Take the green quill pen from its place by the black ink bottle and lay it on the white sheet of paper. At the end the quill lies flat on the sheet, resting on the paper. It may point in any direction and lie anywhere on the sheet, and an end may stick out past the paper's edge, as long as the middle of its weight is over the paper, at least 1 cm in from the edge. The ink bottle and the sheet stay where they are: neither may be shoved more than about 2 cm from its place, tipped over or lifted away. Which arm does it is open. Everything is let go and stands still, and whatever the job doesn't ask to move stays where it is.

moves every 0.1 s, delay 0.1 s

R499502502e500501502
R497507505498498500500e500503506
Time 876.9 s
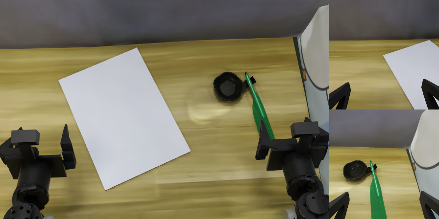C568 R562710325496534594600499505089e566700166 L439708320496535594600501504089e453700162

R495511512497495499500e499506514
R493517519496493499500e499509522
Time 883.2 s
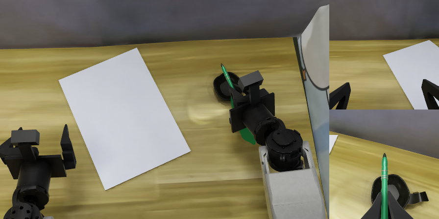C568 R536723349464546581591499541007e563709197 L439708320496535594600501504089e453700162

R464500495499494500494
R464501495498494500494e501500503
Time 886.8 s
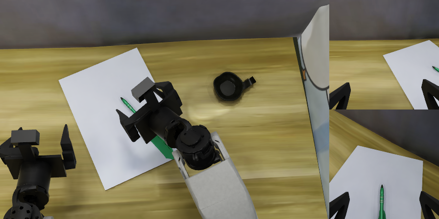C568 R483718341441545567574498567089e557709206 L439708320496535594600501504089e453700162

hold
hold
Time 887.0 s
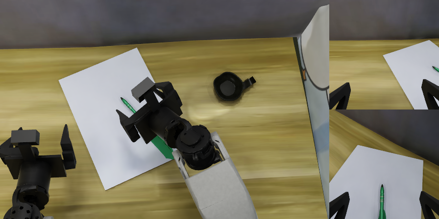C568 R483718341441545567574498567089e557709206 L439708320496535594600501504089e453700162

hold
hold
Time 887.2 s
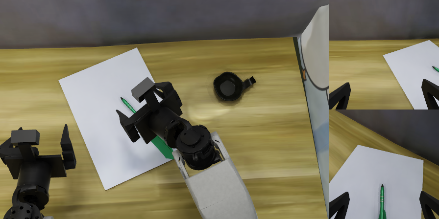C568 R483718341441546566574498567089e557709206 L439708320496535594600501504089e453700162

hold
hold
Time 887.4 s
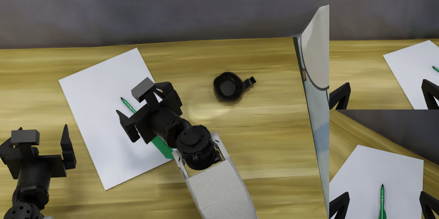C568 R483718341441546566574498567089e557709206 L439708320496535594600501504089e453700162

hold
hold
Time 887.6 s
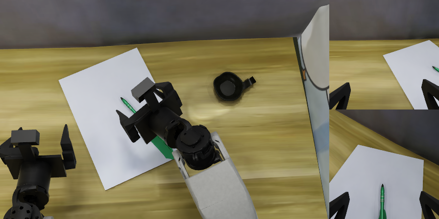C568 R483718341441546566574498567089e557709206 L439708320496535594600501504089e453700162

hold
hold
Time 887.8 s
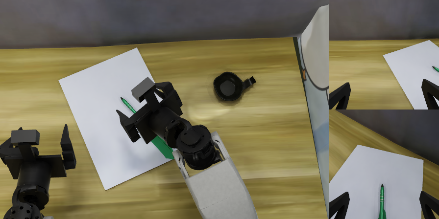C568 R483718341441546566574498567089e557709206 L439708320496535594600501504089e453700162

hold
hold
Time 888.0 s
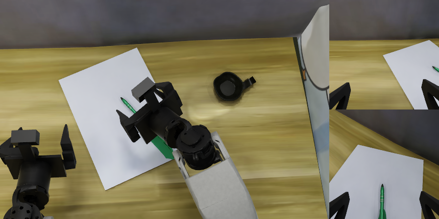C568 R483718341441546566574498567089e557709206 L439708320496535594600501504089e453700162

done
